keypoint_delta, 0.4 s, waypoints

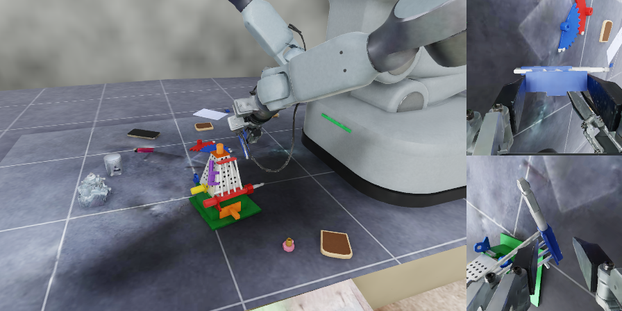R 55 434 989, -55 80 -25, 60 58 55, 36. L 34 403 883, -24 71 66, -30 -70 65, 56. Camera 584, 0 48 88, 100 0 0

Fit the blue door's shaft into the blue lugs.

R482479469439484556575544540 L449480502535551461484484505
